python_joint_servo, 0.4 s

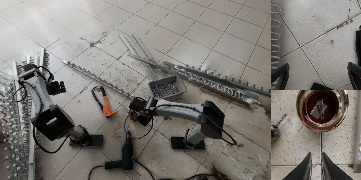R joints 67 90 63 -56 1 14, 117 -39 84, 6 11 -99, 80 -60 -1, 20. L joints 39 81 78 -74 3 13, 225 480 193, 21 10 -97, 43 -90 0, 98. Camera -154 0 911, 50 2 -87, 3 -100 0
right.servo_j([1.171, 1.572, 1.099, -0.978, 0.018, 0.244])
right.gripper.move(0.020)
left.servo_j([0.677, 1.412, 1.370, -1.295, 0.056, 0.229])
left.gripper.move(0.098)

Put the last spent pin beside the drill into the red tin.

right.servo_j([1.276, 1.405, 0.913, -0.959, 0.099, 0.641])
right.gripper.move(0.021)
